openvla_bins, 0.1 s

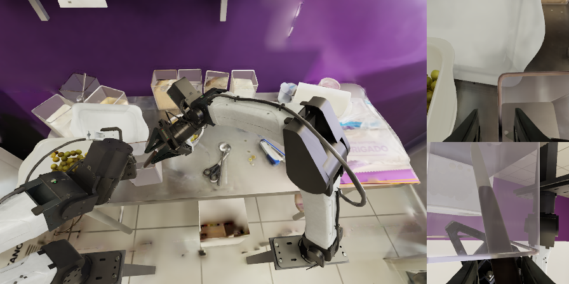R -168 35 540, -77 62 13, 55 76 -34, 34. L -261 41 554, -18 -29 94, 98 -12 15, 28. Camera 623, 4 -55 -84

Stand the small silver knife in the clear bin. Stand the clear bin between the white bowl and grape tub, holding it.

133 127 126 127 129 126 87 127 126 125 127 127 129 74
